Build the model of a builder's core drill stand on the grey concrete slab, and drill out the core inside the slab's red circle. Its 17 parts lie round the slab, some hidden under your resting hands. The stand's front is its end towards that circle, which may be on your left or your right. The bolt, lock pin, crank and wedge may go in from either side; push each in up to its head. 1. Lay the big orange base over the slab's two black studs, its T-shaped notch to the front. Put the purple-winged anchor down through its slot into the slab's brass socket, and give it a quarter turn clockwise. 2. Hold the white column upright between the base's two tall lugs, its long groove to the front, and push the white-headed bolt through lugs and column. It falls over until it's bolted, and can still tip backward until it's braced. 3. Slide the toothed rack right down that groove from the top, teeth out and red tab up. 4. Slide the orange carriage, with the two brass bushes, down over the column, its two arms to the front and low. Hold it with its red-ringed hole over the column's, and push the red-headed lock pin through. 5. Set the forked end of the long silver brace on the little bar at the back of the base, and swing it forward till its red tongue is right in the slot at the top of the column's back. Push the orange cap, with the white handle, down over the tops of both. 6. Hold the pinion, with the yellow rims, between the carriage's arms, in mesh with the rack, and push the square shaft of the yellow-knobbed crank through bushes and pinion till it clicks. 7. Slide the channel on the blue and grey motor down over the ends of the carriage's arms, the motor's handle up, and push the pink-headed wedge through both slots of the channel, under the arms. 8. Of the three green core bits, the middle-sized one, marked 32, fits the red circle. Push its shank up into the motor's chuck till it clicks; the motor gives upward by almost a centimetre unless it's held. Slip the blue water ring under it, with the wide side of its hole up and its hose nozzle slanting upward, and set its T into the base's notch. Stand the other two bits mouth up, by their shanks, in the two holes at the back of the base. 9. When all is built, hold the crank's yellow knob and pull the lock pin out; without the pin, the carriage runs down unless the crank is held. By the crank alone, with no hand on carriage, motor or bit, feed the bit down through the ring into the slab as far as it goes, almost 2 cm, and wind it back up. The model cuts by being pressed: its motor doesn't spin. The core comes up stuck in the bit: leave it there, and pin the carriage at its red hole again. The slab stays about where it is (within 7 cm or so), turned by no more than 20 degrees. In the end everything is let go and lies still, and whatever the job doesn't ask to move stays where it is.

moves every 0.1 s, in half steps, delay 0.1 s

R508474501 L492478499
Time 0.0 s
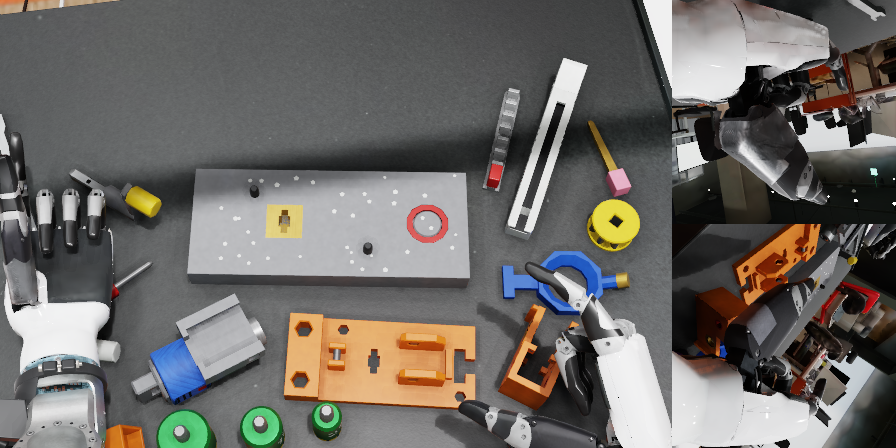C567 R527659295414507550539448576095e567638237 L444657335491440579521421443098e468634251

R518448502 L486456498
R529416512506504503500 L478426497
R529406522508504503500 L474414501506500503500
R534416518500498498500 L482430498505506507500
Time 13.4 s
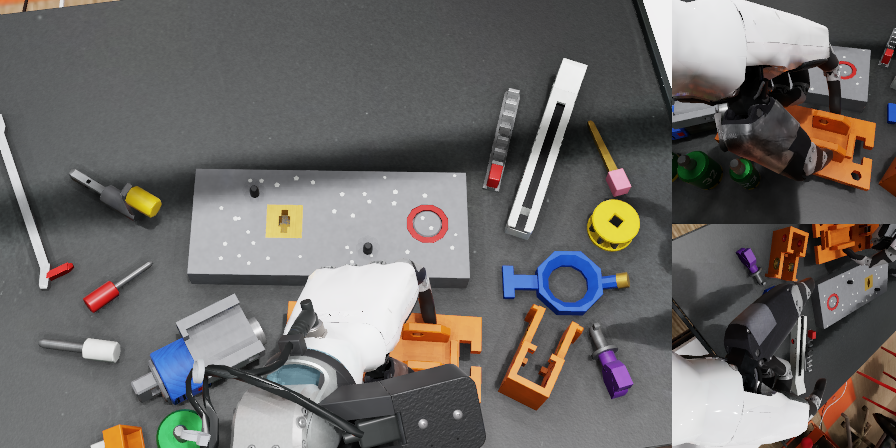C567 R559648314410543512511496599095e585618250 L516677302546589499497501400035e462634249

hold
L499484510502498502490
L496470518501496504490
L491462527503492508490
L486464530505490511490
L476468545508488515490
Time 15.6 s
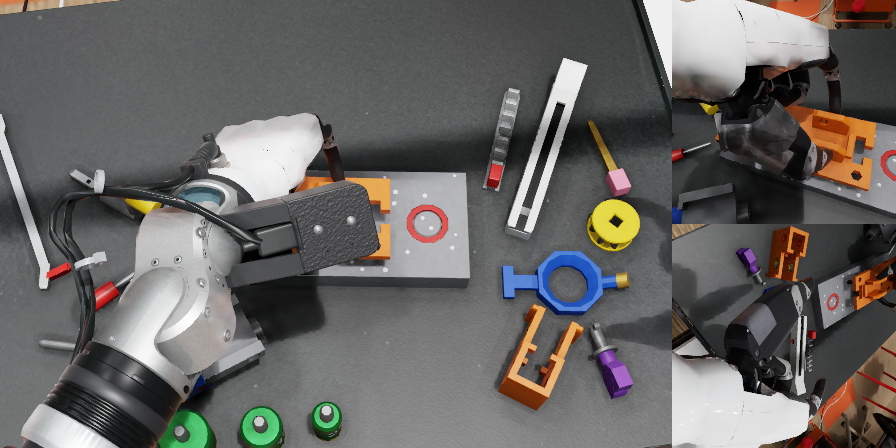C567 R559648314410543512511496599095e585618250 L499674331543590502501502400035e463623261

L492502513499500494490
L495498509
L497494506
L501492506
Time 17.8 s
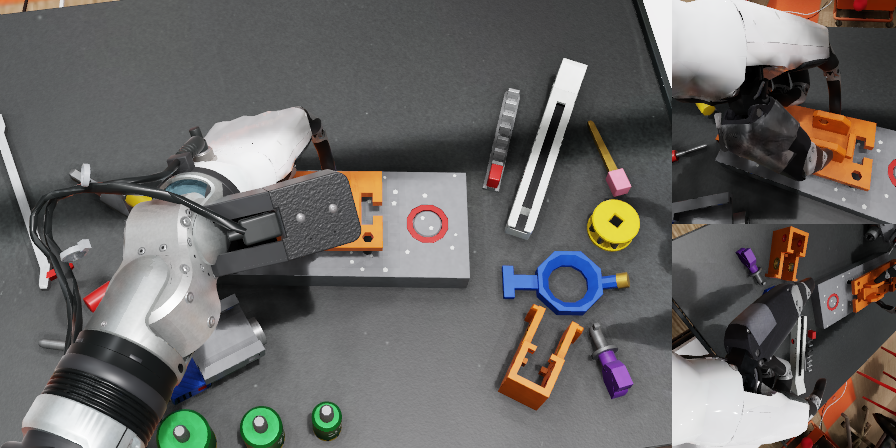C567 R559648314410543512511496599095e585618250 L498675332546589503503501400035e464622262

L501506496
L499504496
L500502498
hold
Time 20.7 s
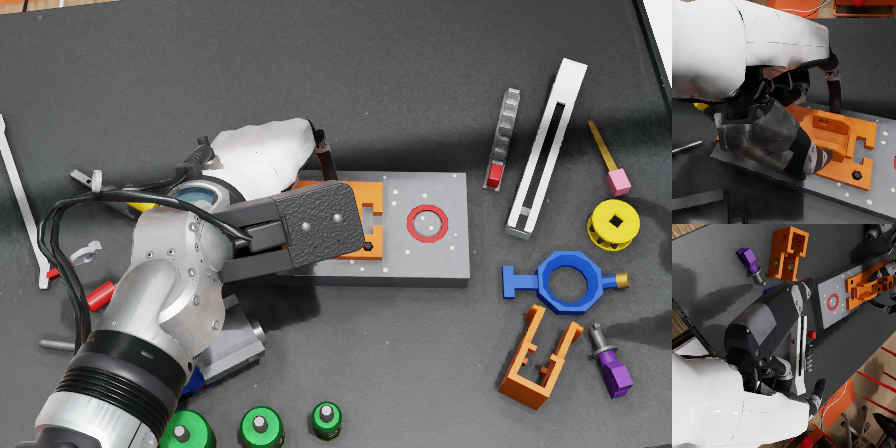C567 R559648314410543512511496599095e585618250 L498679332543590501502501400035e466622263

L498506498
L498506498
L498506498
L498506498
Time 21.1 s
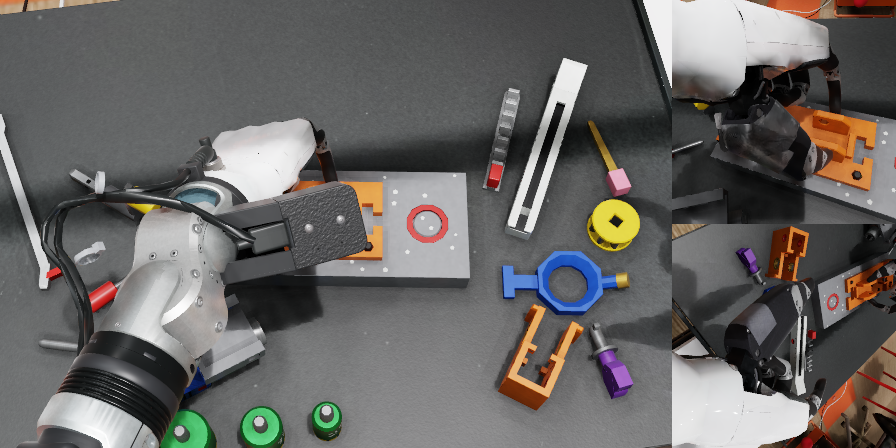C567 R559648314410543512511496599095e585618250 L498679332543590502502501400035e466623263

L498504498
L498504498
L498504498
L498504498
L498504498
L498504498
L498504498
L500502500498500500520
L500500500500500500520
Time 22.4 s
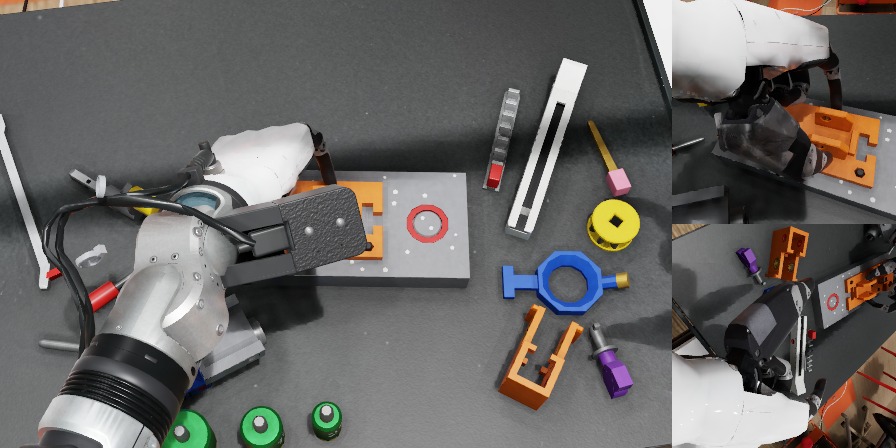C567 R559648314410543512511496599095e585618250 L497680332543590501503500400042e466623262

L504494502
L502494502
L502494502
hold
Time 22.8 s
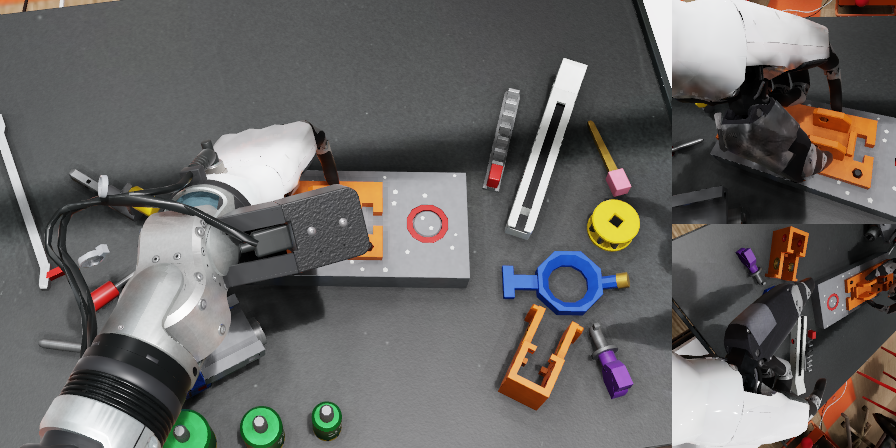C567 R559648314410543512511496599095e586618248 L498679332543590502503501400042e466623262

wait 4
R495520479500506498500 L498492502
R491542459501510496500 L496486501
R484552448502510496500 L496484501
R479542445513516496500 L494476501
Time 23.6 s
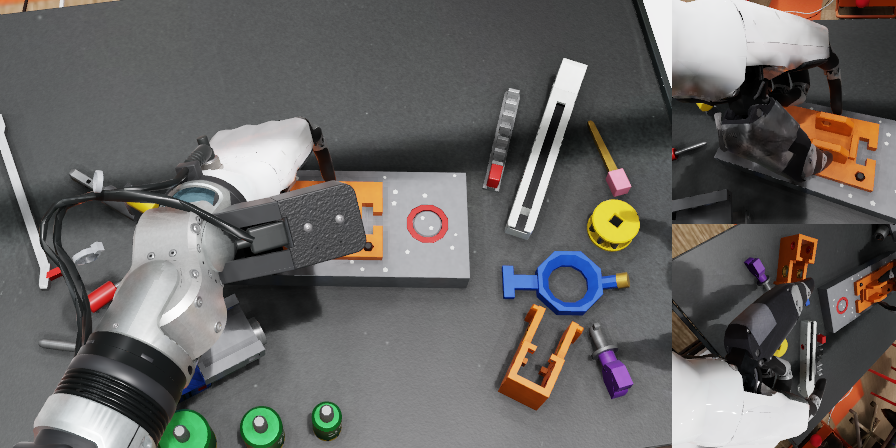C567 R559654309412544517517496598095e587618242 L497678332542591502502501400042e465622262

R480536439521524495500 L490470501
R479524443523532495485 L488462502
R483510458523536497485 L490458503
R490506468514540498479 L479458493508490485500
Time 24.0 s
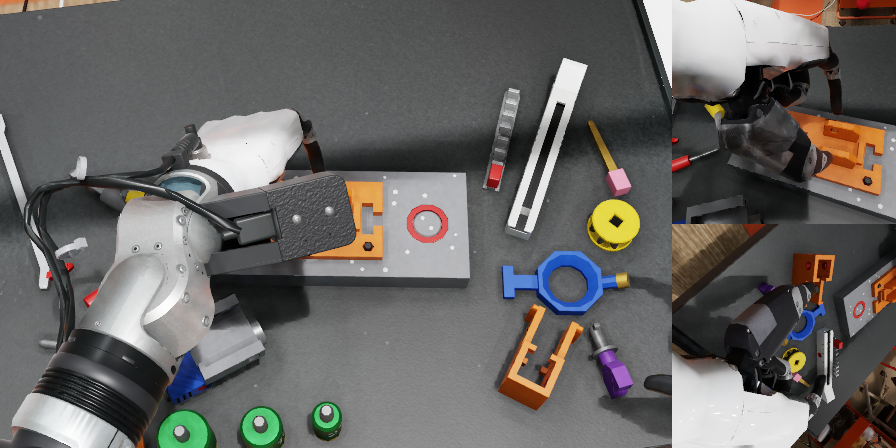C567 R557660299419544538535485592082e588618230 L494673332541591501501501400042e461622260

R495510473508544499487 L466460482515482474500
R495514477500544500480 L459464475523476465500
R495516477494544499486 L465464477527476463500
R495518477488542498480 L462468479531474462500
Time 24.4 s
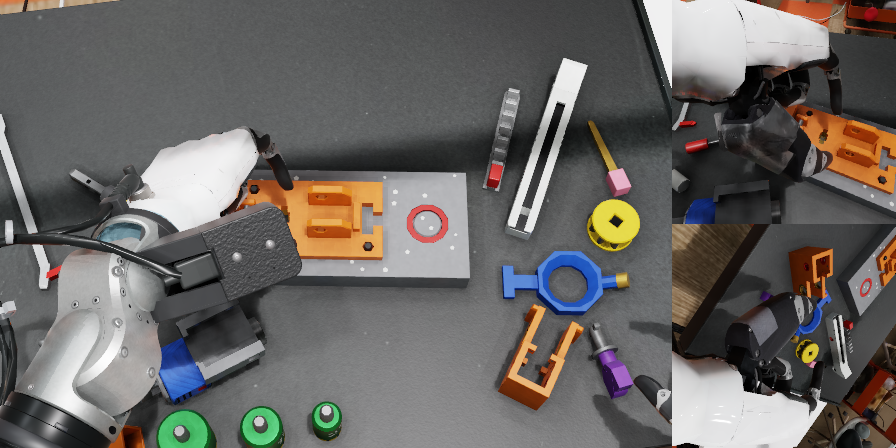C567 R557661297433543560560483579053e586618221 L488671325553584513514507401042e454627250

R493520477484542498487 L460470479533474464500
R491524477480542497486 L456470478533474464500
R491524475478542499492 L452470478531474464500
R491526475476540499500 L451474474531472464500
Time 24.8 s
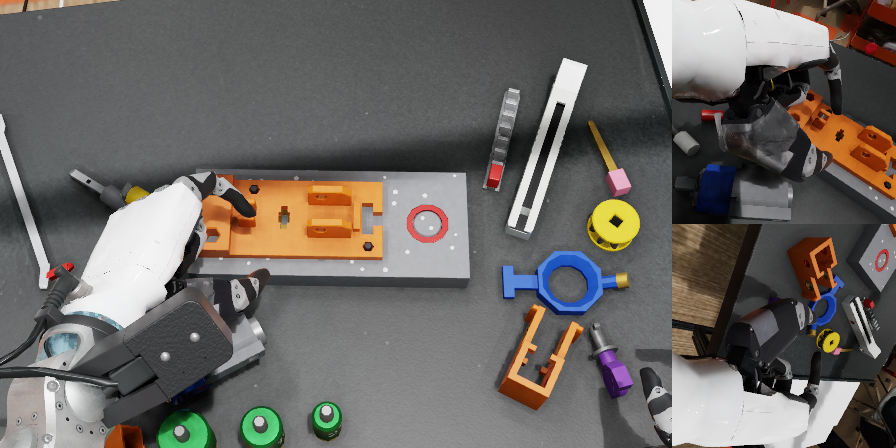C567 R557663297451549572578488561031e583620216 L482671319565569533530516406042e450632236

R491526475476540499500 L449478471531472464500
R491530475472538496500 L443482469531472466500
R489528476472538496500 L442484466529472465500
R487530478470532496500 L440488462526472467500
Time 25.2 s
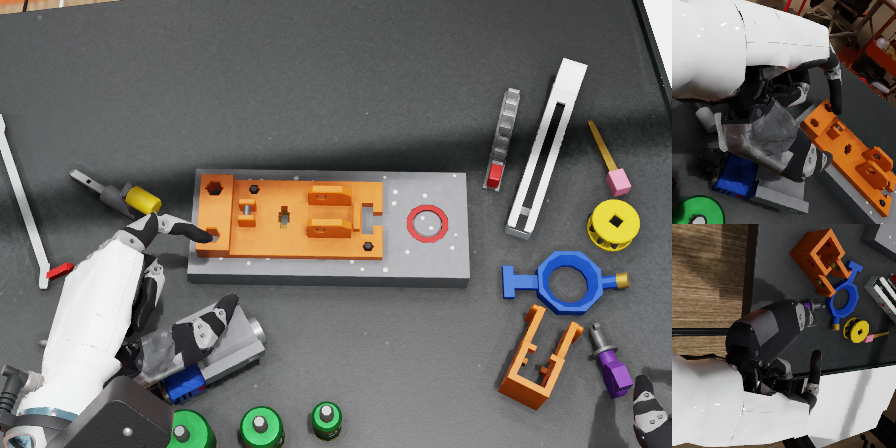C567 R557667296470559575591495541031e578626215 L475669314570548552548523415042e451635225

R487530478472526498500 L442490462524474469500
R488524480478516497500 L452494468517478476500
R494518487484512498500 L457496470512482481500
R491514491490508499500 L461498473510486487500
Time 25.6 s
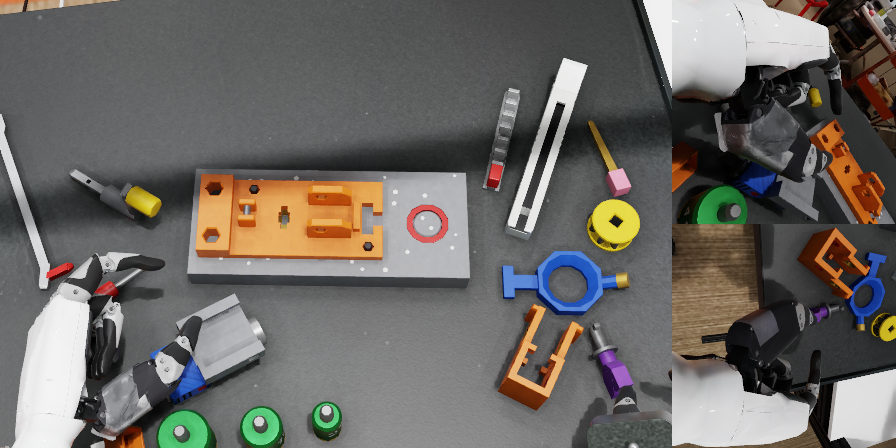C567 R556672295481569570596499528031e571633218 L468668309569530565561524424042e454637220

R491514495492506499500 L463500475507488489500
R493514493492506499500 L469504476505488491500
R493512493492504499500e472514496 L473506476503490490500
R491510493494504499500e470512494 L475506477503490490500
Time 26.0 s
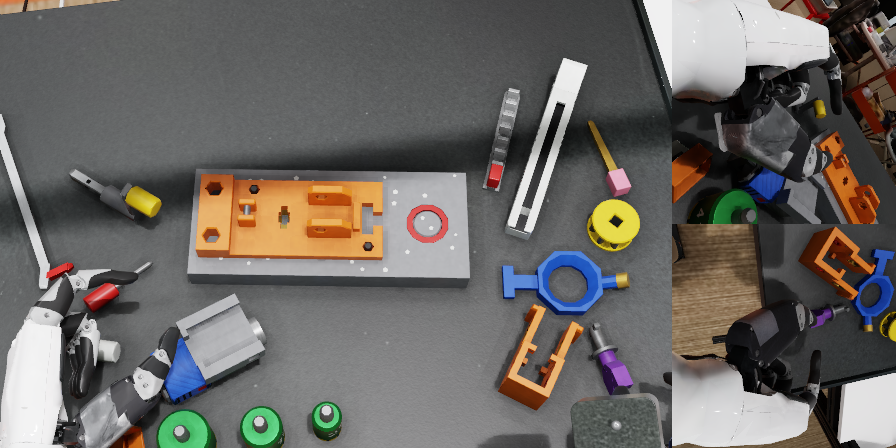C567 R556674295483572568597500524031e568635219 L465667307568524569565524428042e455637219

R493508495496502498500 L473506478503490492500
R494506497496502498500 L474506479501492492500
R492506497 L478506479501492494500
R493502495 L482506484499494496500
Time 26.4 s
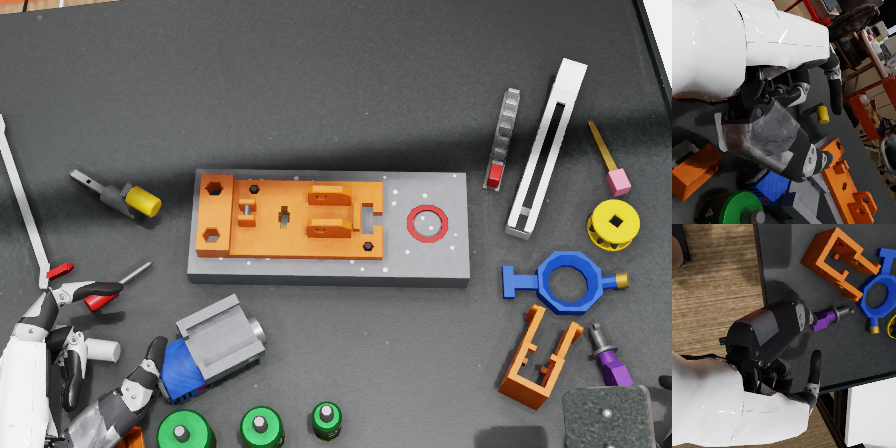C567 R556676296485573567597500522031e565636219 L463667305567520571567524430042e456638219

R493502493 L488506486498494498500
R491500493 L487508488
R491500493 L489508489
R493498495 L489508489
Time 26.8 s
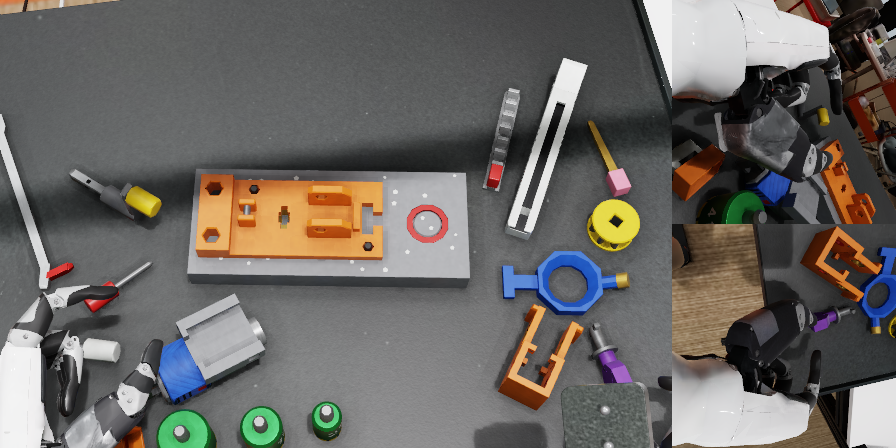C567 R556676295485573566598500522031e565637219 L462667304566520572568523431042e456638219

R494498497 L491506493
R496498499 L495502495
Re490504497 L496500498
hold
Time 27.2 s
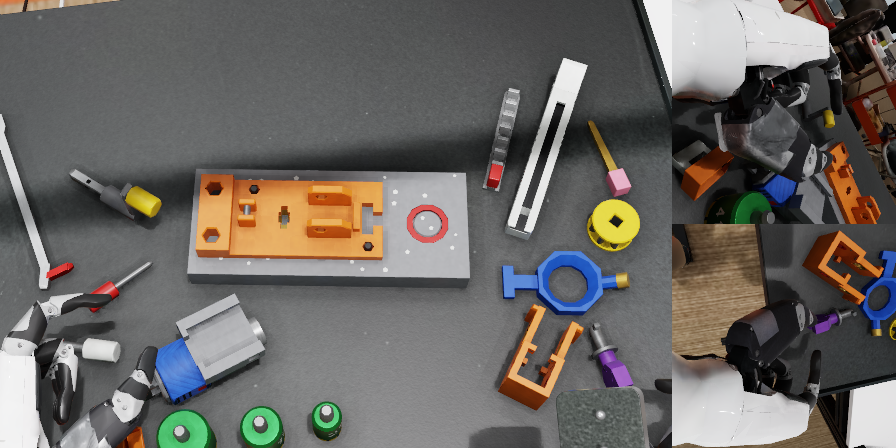C567 R555676295485573566597500523031e564637219 L461668303565520573569522431042e456638218

hold
R506500501
hold
hold
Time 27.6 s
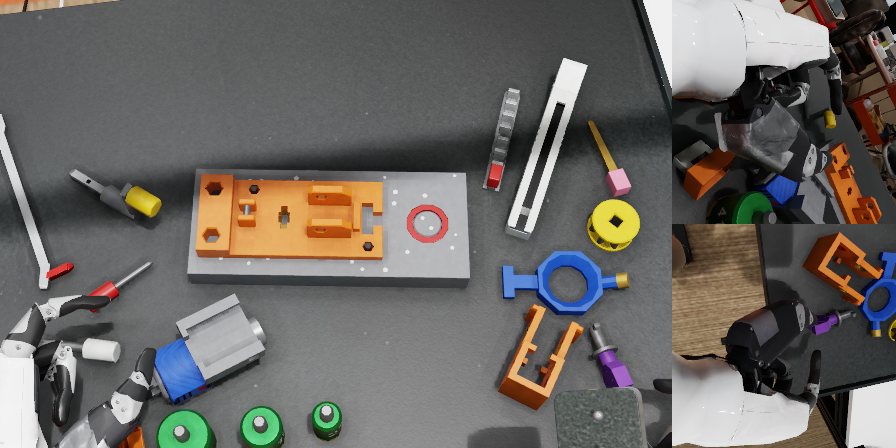C567 R555676295484573566597500523031e564637219 L461668303565520573569522432043e456638218

hold
hold
hold
R499510504500502500500
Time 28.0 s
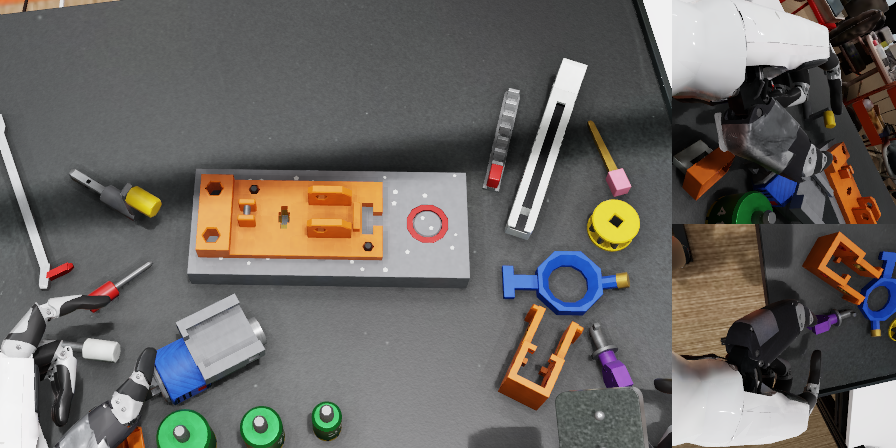C567 R555676295485573566597500523031e564637219 L461668303565520573569522432043e456638218

R501518508
R498524514
R496524516
R494522515
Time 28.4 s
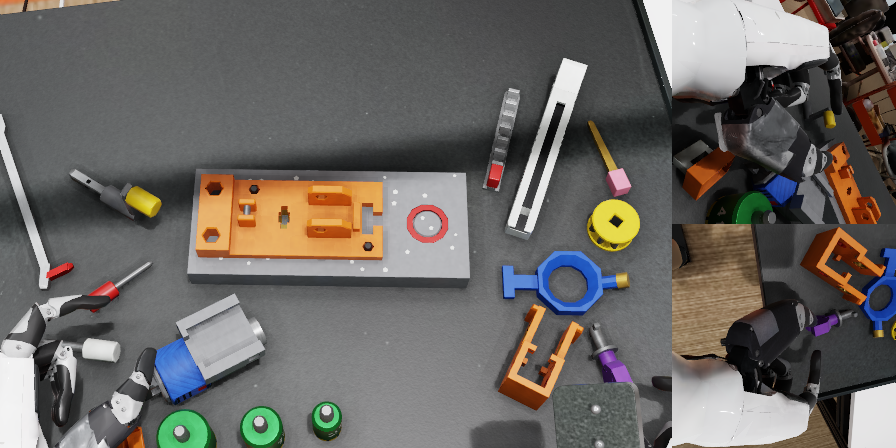C567 R555679297486573567598500521031e563638220 L461668303565520573569522432043e456638218

R492524513
R491522511
R493520511
R493512507
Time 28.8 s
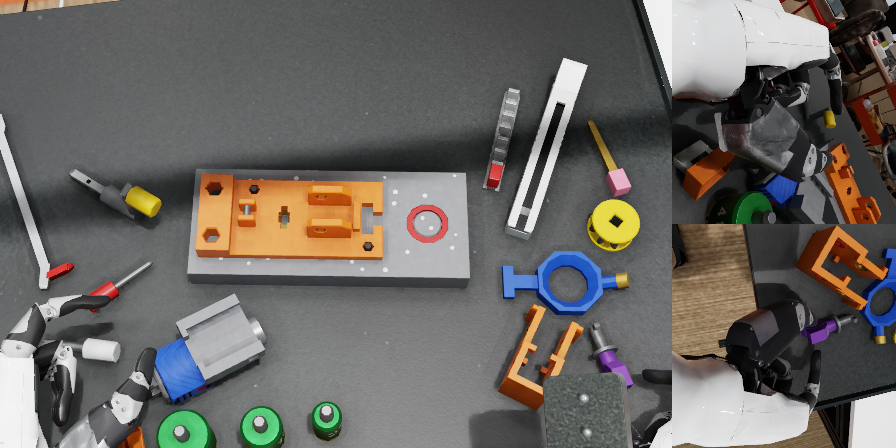C567 R555683299486573566598500521031e562638222 L461668303565520573569522432043e456638218

R493506505
R494500503500498500495
R494500503500498500495
R494500503
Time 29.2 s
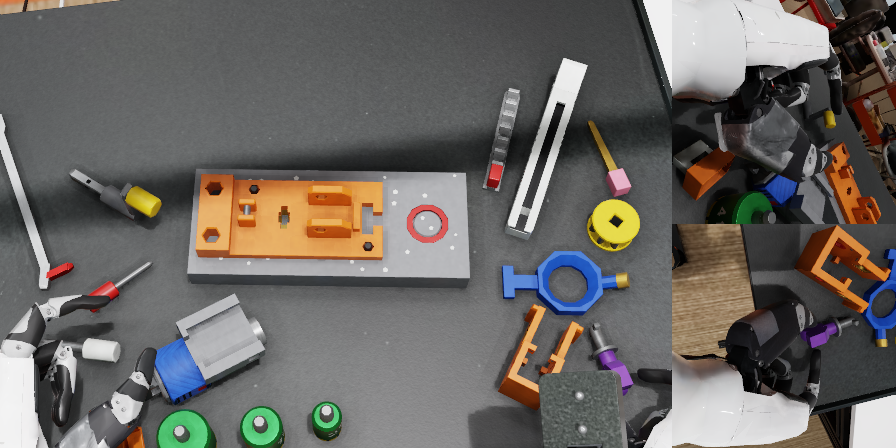C567 R554683300486573566598500521026e562639223 L461668303565520573569522432043e456638218

R496500501
R496500501
hold
R500500500498500498477
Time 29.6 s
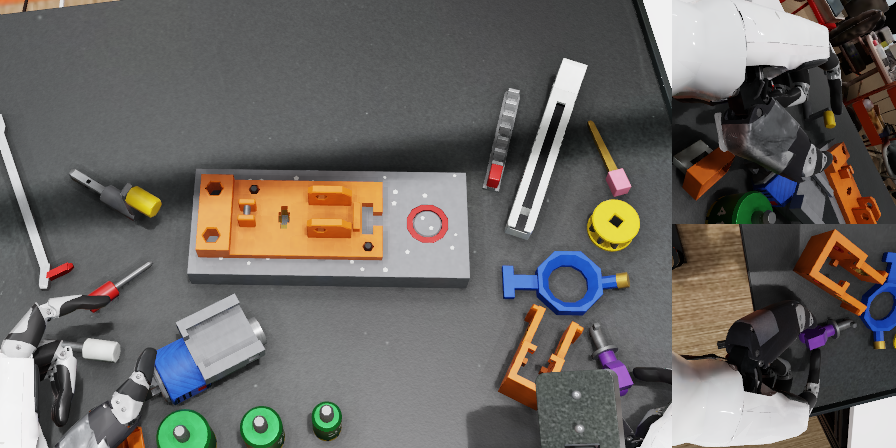C567 R554683300485573566598500522019e562639223 L461668303565520573569522432043e456638218

R500500500500500500477
R500500500500500500494
R500500500500500500494
R500500500500500500494
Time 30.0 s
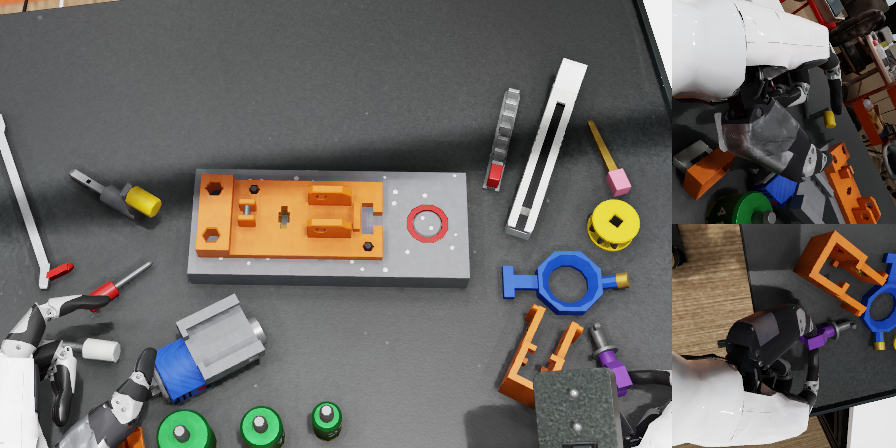C567 R554683300485574566597499522011e562639223 L461668303565520573569522432043e456638218

R500482500
R500464500
R502450500
R504448499
R504466499
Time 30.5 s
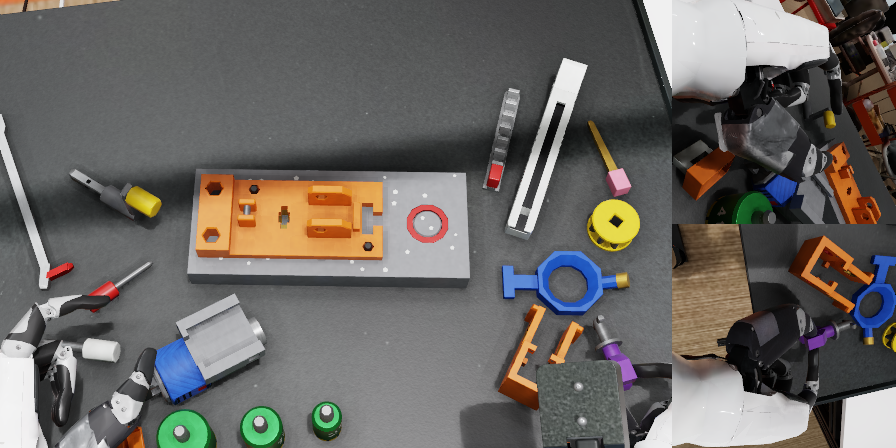C567 R554676300485573566597499523011e562639223 L461668303565520573569522432043e456638218

R502484498
R502496498
hold
hold
